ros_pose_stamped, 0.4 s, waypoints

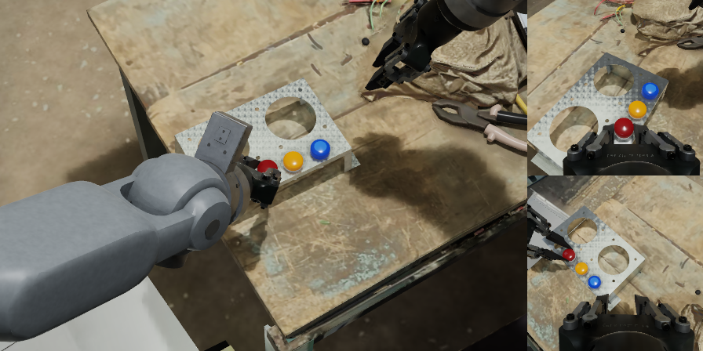R 587 -294 193, 27 33 -91, 77 -64 0, 34. L 566 -141 87, 42 -49 -77, -77 -64 -1, 26. Camera 98 49 1005, 44 -17 -88, -37 -93 0
right_pose: {position: {x: 0.5868, y: -0.2940, z: 0.1925}, orientation: {x: -0.885, y: -0.413, z: -0.196, w: 0.092}}
right_gripper: {position: 0.0342}
left_pose: {position: {x: 0.5660, y: -0.1414, z: 0.0866}, orientation: {x: 0.850, y: -0.401, z: 0.311, w: 0.142}}
left_gripper: {position: 0.0261}

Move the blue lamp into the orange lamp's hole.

right_pose: {position: {x: 0.5868, y: -0.2939, z: 0.1924}, orientation: {x: -0.884, y: -0.414, z: -0.196, w: 0.093}}
right_gripper: {position: 0.0348}
left_pose: {position: {x: 0.5652, y: -0.1403, z: 0.0768}, orientation: {x: 0.852, y: -0.399, z: 0.308, w: 0.143}}
left_gripper: {position: 0.0143}
